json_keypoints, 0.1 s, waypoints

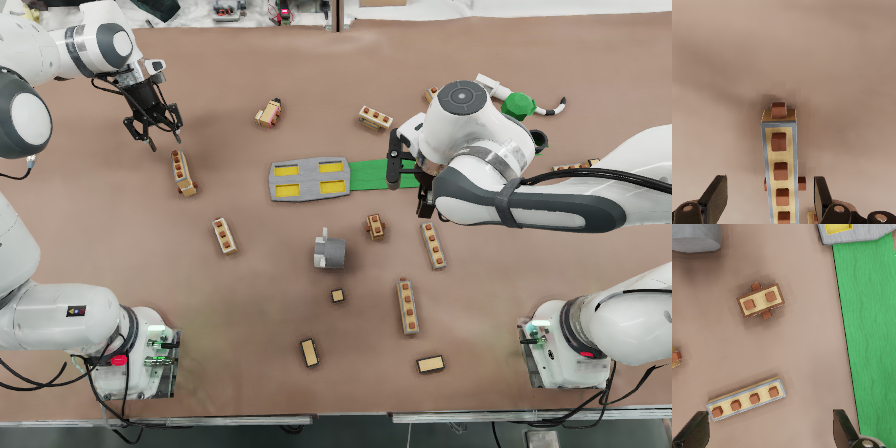R 285 -176 196, 0 -2 -100, 99 -12 0, 86. L 496 484 88, -52 -19 -83, 35 -94 -1, 62. Camera -94 18 1032, 35 1 -94, -1 -100 -1
{"right": {"points": [284.6, -174.1, 316.1, 232.2, -170.1, 195.9, 337.4, -182.5, 196.3]}, "left": {"points": [558.5, 506.7, 187.2, 510.2, 445.0, 87.4, 481.0, 522.1, 88.0]}}

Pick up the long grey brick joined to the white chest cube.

{"right": {"points": [277.5, -109.1, 249.2, 224.5, -115.2, 129.4, 329.9, -104.4, 129.0]}, "left": {"points": [561.3, 506.3, 193.0, 515.2, 443.6, 92.9, 484.9, 519.5, 92.7]}}
